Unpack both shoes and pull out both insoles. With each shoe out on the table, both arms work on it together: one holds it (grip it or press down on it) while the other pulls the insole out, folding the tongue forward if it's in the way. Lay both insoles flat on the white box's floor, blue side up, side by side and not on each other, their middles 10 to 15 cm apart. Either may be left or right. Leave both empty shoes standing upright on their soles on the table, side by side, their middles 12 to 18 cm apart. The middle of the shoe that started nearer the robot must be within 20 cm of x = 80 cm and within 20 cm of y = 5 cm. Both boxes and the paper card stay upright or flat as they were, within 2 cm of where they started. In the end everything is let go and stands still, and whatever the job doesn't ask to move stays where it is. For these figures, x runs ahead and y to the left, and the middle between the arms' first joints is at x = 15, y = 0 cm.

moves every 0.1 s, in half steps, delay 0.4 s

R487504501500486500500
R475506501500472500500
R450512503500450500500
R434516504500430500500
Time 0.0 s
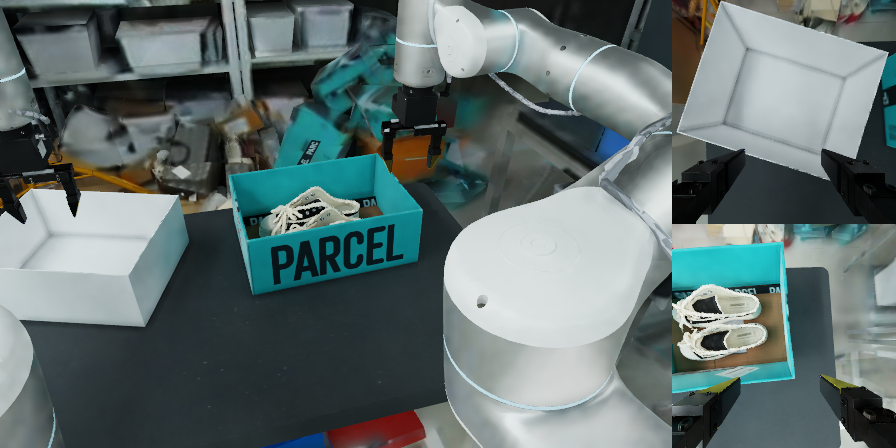C536 R538631481500600500598500521084e608557378 L363634438500600501597499524085e342558315

R423520503500426500500
R425520504500428500500
R425520504500428500500
R425520506500426500500
R425520504498426500500
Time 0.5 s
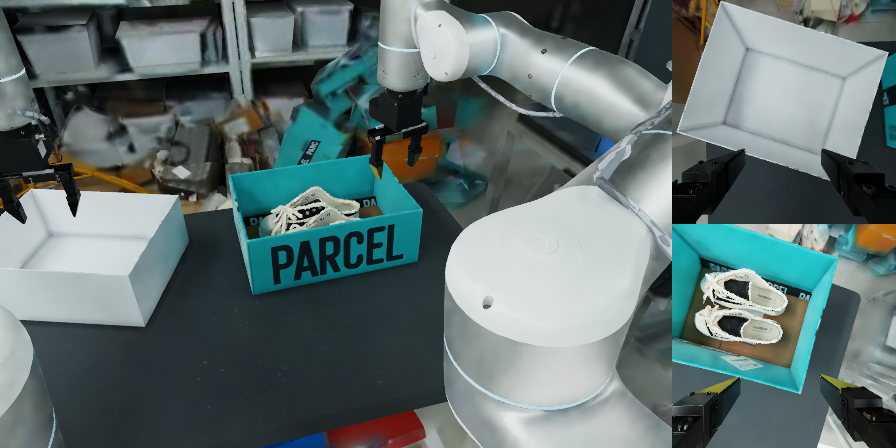C536 R528634482500600500579500561084e604558383 L363634438500600501597499524084e342558315

R427520504498428500500
R427520504500428500500
R427522504500426500500
R434532504500436500500
R442540503500446500500
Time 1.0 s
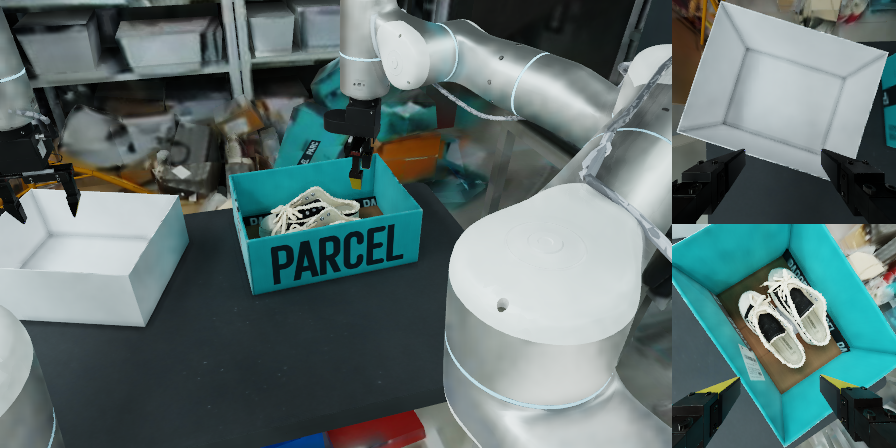C536 R510638483500600500520500598084e596562391 L363634438500600501597499524084e342558315

R467568501498466500500
R484588498498488500500
R501580496
R503558497
R500528500
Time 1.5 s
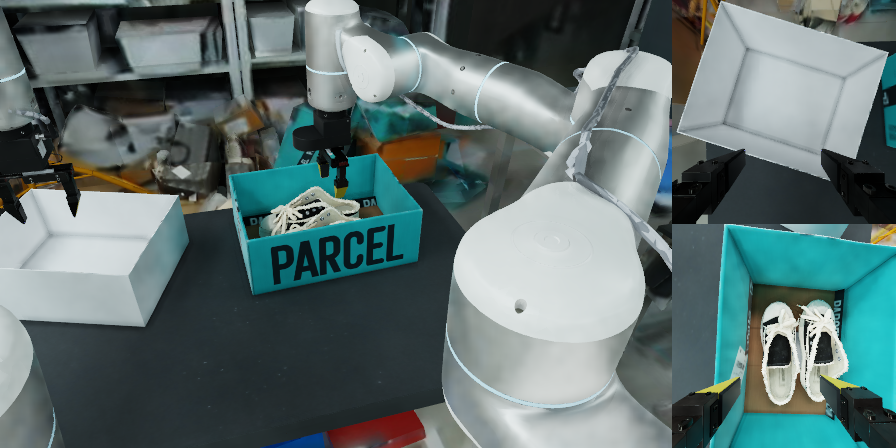C536 R495645484500600501462499592084e587566398 L363634438500600501597499524084e342558315

R500512498
hold
hold
hold
R493506496
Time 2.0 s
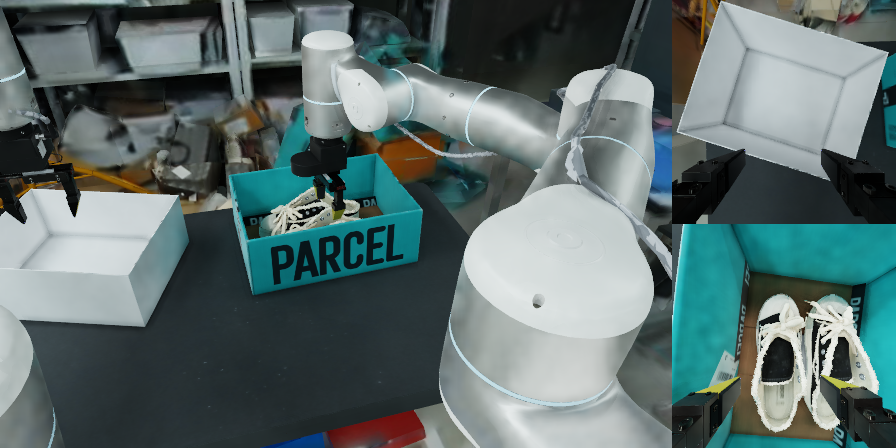C536 R494659484500600500459500591084e585572400 L363634438500600501597499524084e342558315

R487512493
R488530491500502500500
R488546491
R496556491
R501558496
R504544499
R504530499
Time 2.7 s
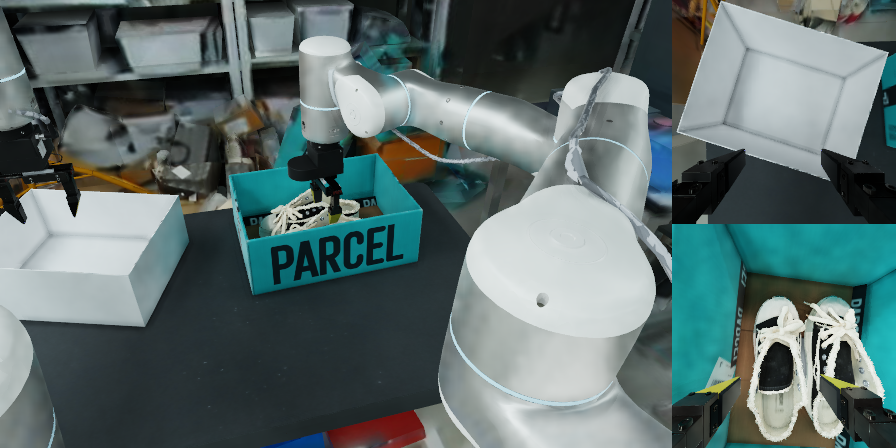C536 R492663484500600501460499591084e585573400 L363634438500600501597499524084e342558315

R500514500500500500460
R500506500500500500460
R500502500500500500460
R500500500500500500460
R500500500500500500460
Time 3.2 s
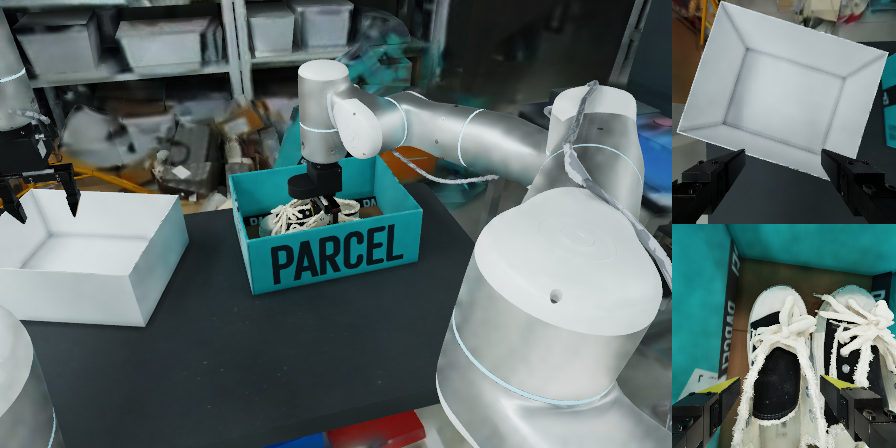C536 R491673483500600500460500592077e584578401 L363634438500600501597499524084e342558315

R500500500500500500460
R500480500
R500460500
R498416502
R495382503
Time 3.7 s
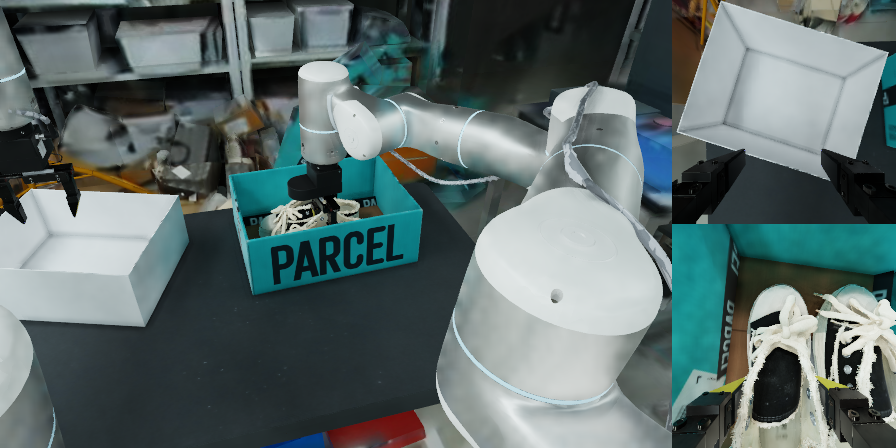C536 R491673483500600500460500592066e584577401 L363634438500600501597499524084e342558315

R490364508
R490360508
R492366506
R492370506
R492404506
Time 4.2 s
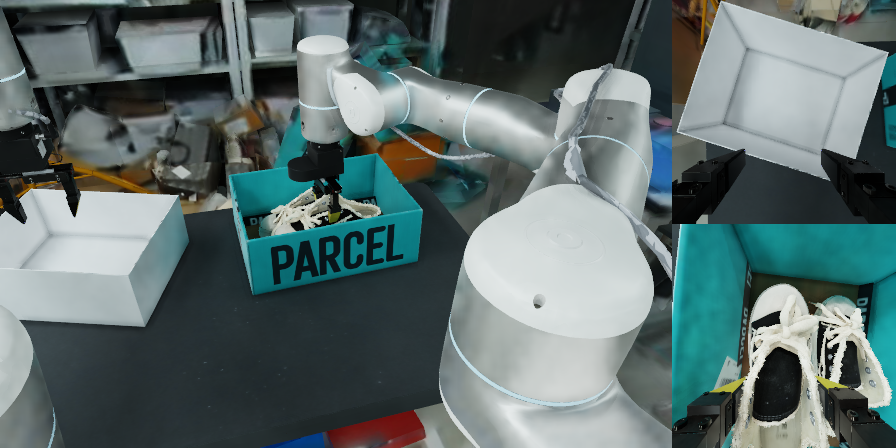C536 R493658482501600499460502591065e585570400 L363634438500600501597499524084e342558315

R492432506
R498468502
R499484504
R502494502
R502496500
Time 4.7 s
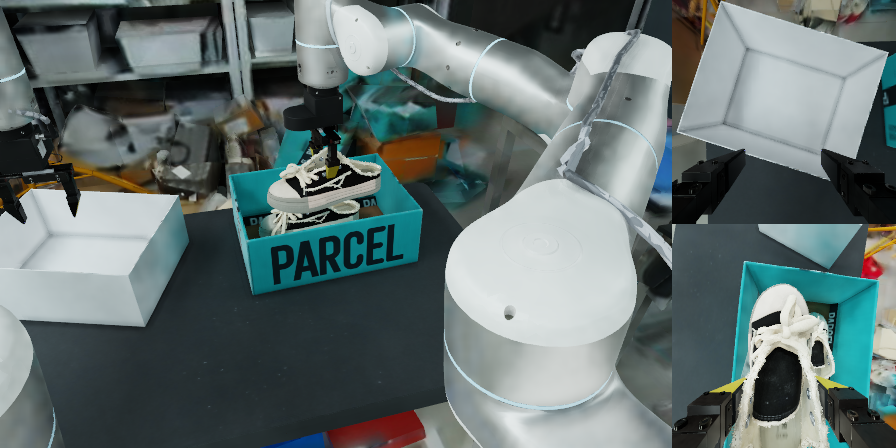C536 R492631482501600500460500591065e585560398 L363634438500600501597499524084e342558315

R500496500
R500496500
R500496500
R500496500
R500496500
R500496500
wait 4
R499500477500504500490 L512502492502506498500
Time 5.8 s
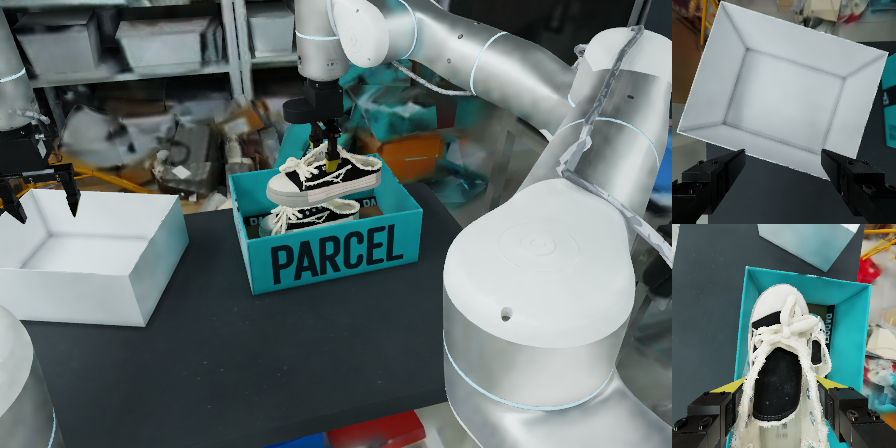C536 R492628483500600500460500592065e585559398 L363634438500600501597499524084e342559314

R500500455500508500490 L524502485505514497500
R497500413500512500490 L551506464508530494500
R498500381500518500490 L573510451512540492500
R498500364500516500490 L585512439512546490500
R496500362500516500490 L591514434512548490500
R496506362500514500490 L591512434512548490500
R498510364500512500490 L593512433512548490500
